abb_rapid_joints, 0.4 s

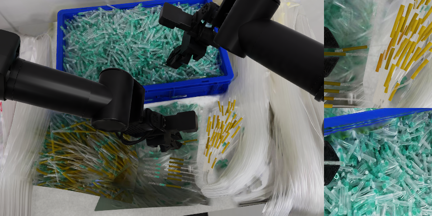R joints 82 -167 -72 -63 -57 33 49, 562 46 148, 1 44 -90, 100 -3 0, 5. L joints 78 147 55 -119 86 33 7, 334 -9 48, 7 -43 -90, -99 -15 0, 13. Camera 157 17 803, 35 5 -93, 14 -99 0
T_ROB_R: MoveAbsJ [81.8,-167.0,-71.9,-63.3,-57.2,32.6,48.8], vmax, fine, tool0;
T_ROB_R: g_MoveTo 4.6;
T_ROB_L: MoveAbsJ [78.3,147.5,55.3,-118.9,85.6,33.3,7.1], vmax, fine, tool0;
T_ROB_L: g_MoveTo 12.8;

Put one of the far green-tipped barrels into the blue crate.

T_ROB_R: MoveAbsJ [83.3,-167.6,-71.6,-61.9,-56.6,31.4,48.3], vmax, fine, tool0;
T_ROB_R: g_MoveTo 0.0;
T_ROB_L: MoveAbsJ [80.0,148.7,55.2,-117.4,85.1,33.0,7.5], vmax, fine, tool0;
T_ROB_L: g_MoveTo 12.1;
